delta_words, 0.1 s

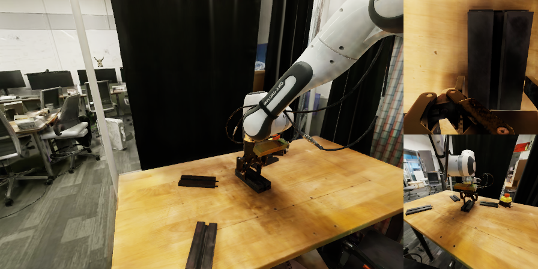R 191 461 712, 0 100 0, -89 1 -45, 71. Camera 488, -1 35 93, 100 4 0

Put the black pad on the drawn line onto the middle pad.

R right 2 up 16 cw 1 open 14
